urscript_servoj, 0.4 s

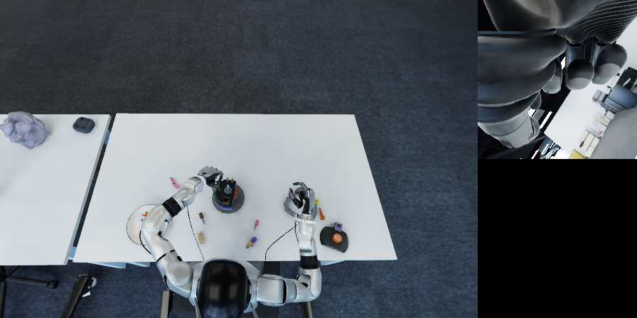R joints 1 -51 -2 -12 17 2 -12, 352 -217 273, 51 84 19, 66 -52 54, 16, tips -41 79 127, -39 108 127, -32 75 77, -47 78 73, -57 81 60. L joints -70 53 -73 8 -14 19 -24, 383 72 175, -16 -48 -86, 95 -30 -1, 13, tips 15 82 129, 12 109 128, 14 81 76, 29 84 75, 42 84 66. Camera -6 -28 1121, 48 2 -88, 8 -100 2
servoj([0.0091, -0.8980, -0.0395, -0.2161, 0.2996, 0.0317, -0.2142]) # right
rq_move(207) # right
set_thumb([-0.041, 0.079, 0.127]) # right
set_index([-0.039, 0.108, 0.127]) # right
set_middle([-0.032, 0.075, 0.077]) # right
set_ring([-0.047, 0.078, 0.073]) # right
set_little([-0.057, 0.081, 0.060]) # right
servoj([-1.2303, 0.9320, -1.2803, 0.1383, -0.2512, 0.3300, -0.4133]) # left
rq_move(216) # left
set_thumb([0.015, 0.082, 0.129]) # left
set_index([0.012, 0.109, 0.128]) # left
set_middle([0.014, 0.081, 0.076]) # left
set_ring([0.029, 0.084, 0.075]) # left
set_little([0.042, 0.084, 0.066]) # left

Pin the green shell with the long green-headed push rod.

rq_move(194) # right
set_thumb([-0.041, 0.079, 0.126]) # right
set_index([-0.039, 0.107, 0.127]) # right
servoj([-1.2193, 0.9206, -1.2867, 0.1453, -0.2482, 0.3264, -0.4079]) # left
rq_move(255) # left
